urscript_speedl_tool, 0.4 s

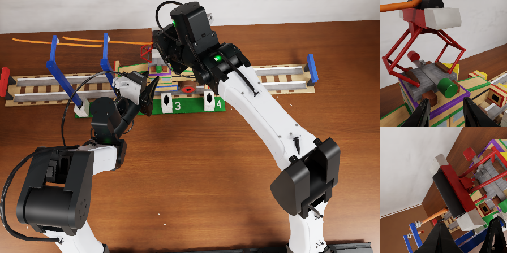R -74 627 469, -54 58 61, 39 82 -43, 0. L -107 734 436, 51 6 86, 86 0 -51, 30. Camera 899, 0 93 37, 100 0 0

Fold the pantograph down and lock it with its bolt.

speedl(in_tool([0.000, -0.001, -0.002, 0.00, 0.00, 0.00]), a=5) # right
rq_move(255) # right
speedl(in_tool([0.000, 0.001, 0.001, 0.00, 0.00, 0.00]), a=5) # left
rq_move(174) # left
